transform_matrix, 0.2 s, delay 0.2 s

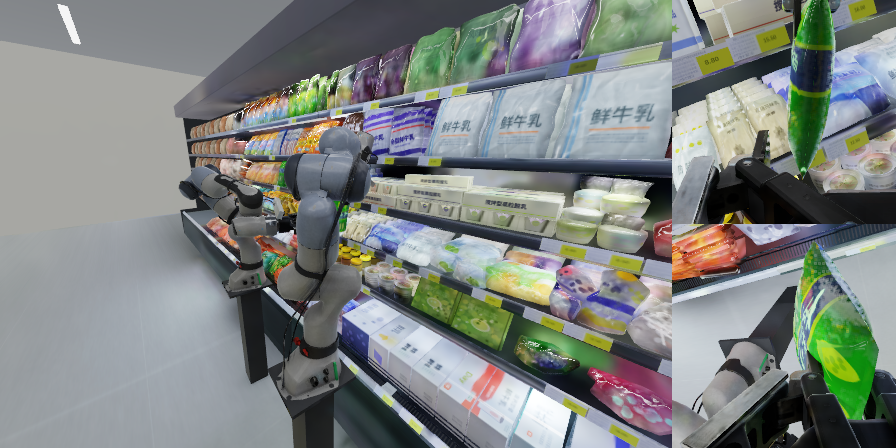R 320 -29 751, -15 33 -93, -23 -93 -29, 23. L 201 14 686, 97 -25 -3, -24 -93 -26, 88. Camera -353 -946 993, 56 78 -27, 81 -58 0
right matrix: 0.960 -0.234 -0.153 0.320 -0.174 -0.929 0.327 -0.029 -0.219 -0.288 -0.932 0.751; gripper: 0.023
left matrix: -0.041 -0.244 0.969 0.201 -0.260 -0.934 -0.246 0.014 0.965 -0.262 -0.025 0.686; gripper: 0.088

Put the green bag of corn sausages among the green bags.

right matrix: 0.960 -0.234 -0.154 0.320 -0.175 -0.929 0.327 -0.029 -0.219 -0.287 -0.933 0.751; gripper: 0.000
left matrix: -0.041 -0.235 0.971 0.221 -0.268 -0.934 -0.238 0.010 0.963 -0.270 -0.024 0.684; gripper: 0.083
